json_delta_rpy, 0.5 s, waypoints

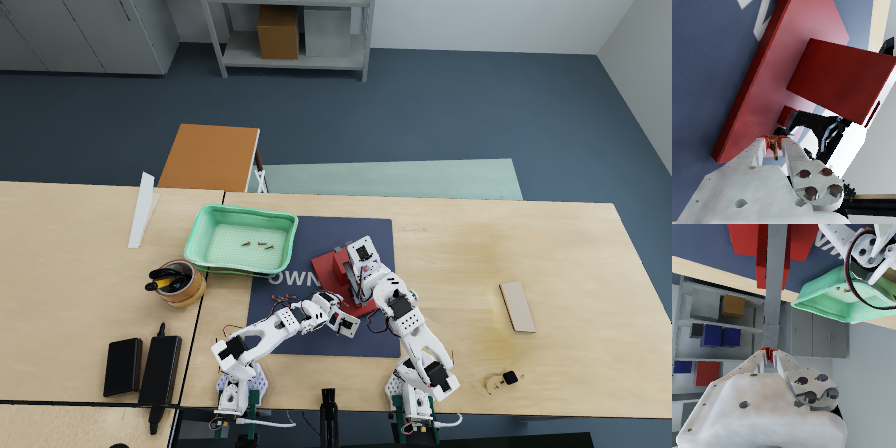R 202 -50 199, 73 44 -53, -53 85 -2, 0. L 179 -27 56, 46 -58 -67, 62 -32 71, 8. Camera -103 -3 871, 52 -1 -85, 2 -100 2

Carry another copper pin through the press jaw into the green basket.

{"right": {"position": {"x": 0.0, "y": 0.0, "z": -0.1}, "rotation": {"roll": -0.1, "pitch": 0.1, "yaw": 0.0}}, "left": {"position": {"x": 9.1, "y": -17.1, "z": 7.6}, "rotation": {"roll": -4.2, "pitch": -5.3, "yaw": -1.7}, "grip": 0.00}}
